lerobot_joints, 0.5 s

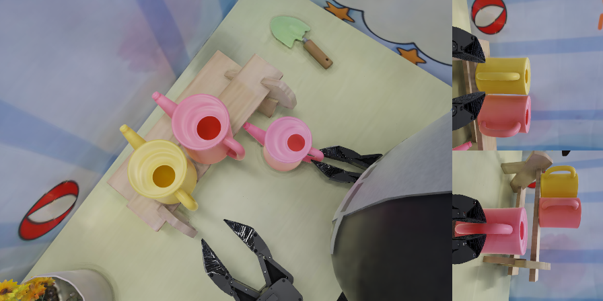R joints 49 -17 26 -82 19 -57 -24, 126 -71 69, 93 36 -10, 36 -93 1, 15. L joints 74 19 -7 -126 -3 -38 13, 196 181 209, 98 -16 -9, -16 -99 0, 44. Camera 210 140 764, 11 -14 -98, -77 -64 0
{"right_j1.pos": 48.7, "right_j2.pos": -17.3, "right_j3.pos": 25.7, "right_j4.pos": -81.6, "right_j5.pos": 19.4, "right_j6.pos": -57.0, "right_j7.pos": -23.9, "right_grip.pos": 16, "left_j1.pos": 74.3, "left_j2.pos": 18.9, "left_j3.pos": -7.3, "left_j4.pos": -126.3, "left_j5.pos": -2.7, "left_j6.pos": -37.9, "left_j7.pos": 13.3, "left_grip.pos": 48}

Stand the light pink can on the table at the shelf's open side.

{"right_j1.pos": 44.2, "right_j2.pos": -17.1, "right_j3.pos": 29.4, "right_j4.pos": -83.4, "right_j5.pos": 17.4, "right_j6.pos": -51.7, "right_j7.pos": -27.1, "right_grip.pos": 0, "left_j1.pos": 74.3, "left_j2.pos": 18.9, "left_j3.pos": -7.3, "left_j4.pos": -126.3, "left_j5.pos": -2.7, "left_j6.pos": -37.9, "left_j7.pos": 13.3, "left_grip.pos": 47}
